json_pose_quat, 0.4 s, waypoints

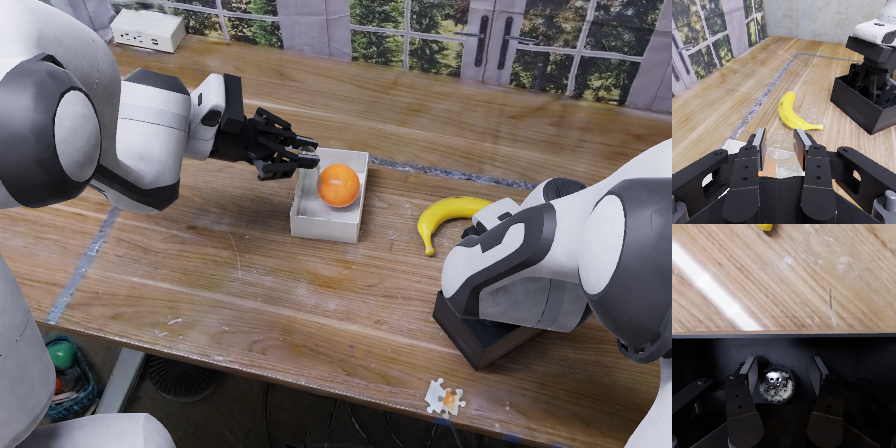R 493 -168 30, 12 13 -98, 71 -71 -1, 48. L 594 157 186, 33 -85 -42, -93 -36 0, 26. Camera -115 -61 1003, 58 14 -80, 23 -97 0
{"right": {"position": [0.493, -0.168, 0.030], "rotation": [0.039, -0.921, -0.380, -0.081], "gripper": 0.048}, "left": {"position": [0.594, 0.157, 0.186], "rotation": [0.304, 0.695, -0.476, 0.444], "gripper": 0.026}}

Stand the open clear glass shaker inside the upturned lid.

{"right": {"position": [0.479, -0.177, 0.106], "rotation": [0.000, -0.924, -0.382, 0.002], "gripper": 0.049}, "left": {"position": [0.593, 0.157, 0.188], "gripper": 0.012}}
